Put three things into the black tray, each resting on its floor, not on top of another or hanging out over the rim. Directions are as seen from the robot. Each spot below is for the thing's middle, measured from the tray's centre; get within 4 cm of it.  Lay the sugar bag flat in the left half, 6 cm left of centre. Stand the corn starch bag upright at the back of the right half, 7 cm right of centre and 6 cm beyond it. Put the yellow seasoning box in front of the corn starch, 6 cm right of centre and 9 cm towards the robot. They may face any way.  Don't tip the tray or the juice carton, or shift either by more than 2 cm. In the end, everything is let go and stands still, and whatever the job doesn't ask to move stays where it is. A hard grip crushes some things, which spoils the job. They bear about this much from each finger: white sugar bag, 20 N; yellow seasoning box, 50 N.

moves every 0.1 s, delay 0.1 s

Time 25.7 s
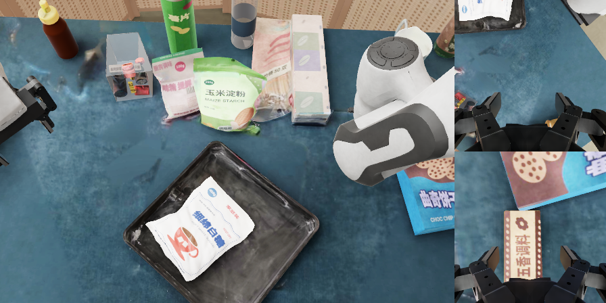C566 R578703346521598496484499401079e566552277 L426644324500600499429499429070e432555206

R505518510
R504516510500500500489
R504514510500500500489
R503512511500500500490
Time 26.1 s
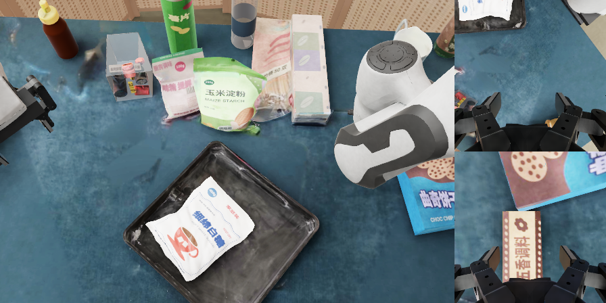C566 R579705345521598496484499401068e567553279 L426643324500600500429499429070e432555206

R503511511
R503510511
R503510509
R502508506
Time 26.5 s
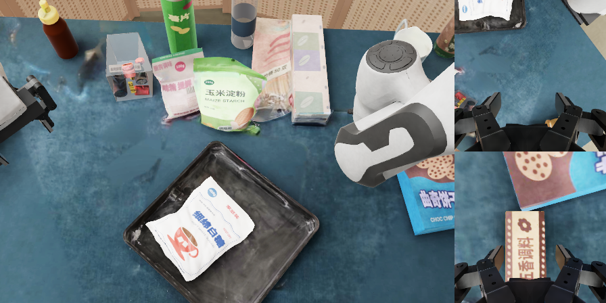C566 R579706347521598496484499401067e567554281 L426643324500600499429499429070e432555206

R501505503
hold
R500498500
R500496499501500500460
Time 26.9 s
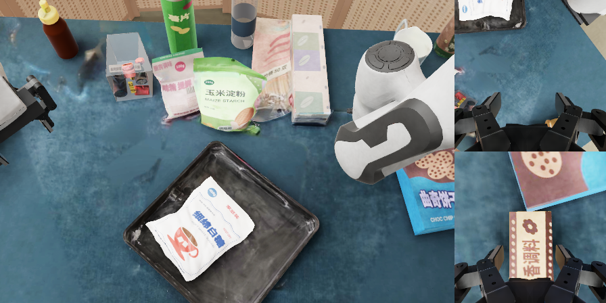C566 R579708348520598496484499401067e567555284 L426643324500600499429499429070e432555206

R500496499501500500460
R500496498501500500460
R500496497500500500460
R500498496500500500460
